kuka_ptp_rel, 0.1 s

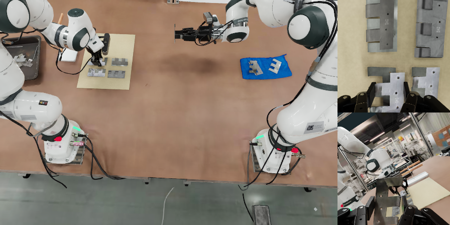R joints 11 32 16 -115 103 110 -121, 488 -20 223, -7 100 -3, 87 4 -50, 51. L joints -4 15 -9 -146 5 161 72, 440 421 28, -2 -1 -100, -100 -3 2, 51. Camera -285 1 1067, 37 0 -93, 4 -100 2

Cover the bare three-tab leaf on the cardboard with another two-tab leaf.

R: PTP_REL {A1 0.01, A2 -0.02, A3 -0.01, A4 -0.05, A5 -0.11, A6 -0.04, A7 0.05}
R: GRIP(31.8)
L: PTP_REL {A1 -0.01, A2 -0.04, A3 -0.01, A4 -0.03, A5 0.00, A6 0.05, A7 -0.03}
L: GRIP(31.8)
